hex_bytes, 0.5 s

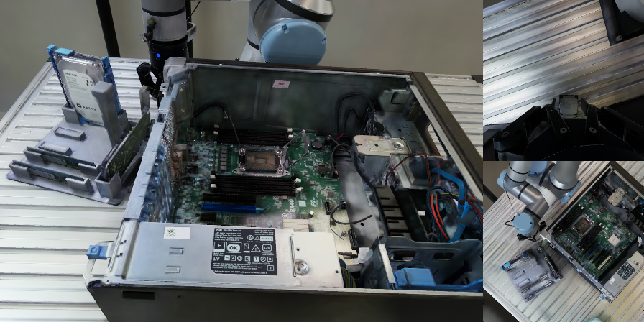R -120 456 597, 0 100 0, 94 0 -34, 58. Camera 473, 4 71 70, 100 -6 0

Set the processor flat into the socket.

80180680E8008008005E4
